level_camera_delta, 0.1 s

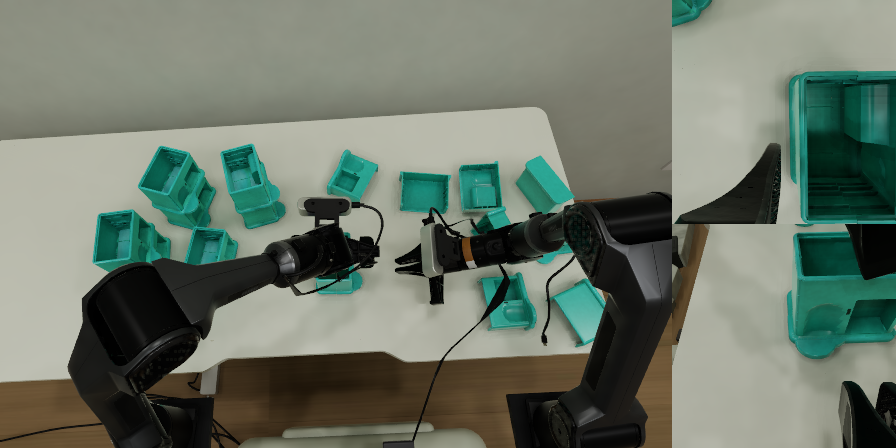R 97 771 250, -85 52 -1, 0 1 100, 12. L -34 741 268, -1 95 32, 100 1 0, 93. Camera 852, -4 91 40, 100 4 0

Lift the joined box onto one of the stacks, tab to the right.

R500500500500500500501 L500526500501498499501
